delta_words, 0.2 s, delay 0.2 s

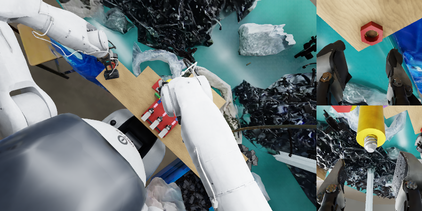R 52 606 126, -3 96 29, -96 5 -27, 62. L -257 891 312, 1 100 0, -98 1 -20, 49. Camera 985, 0 100 8, 100 0 0

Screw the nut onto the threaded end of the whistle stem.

R open 2 L left 2 down 8 near 1 tipaway 0 close 1
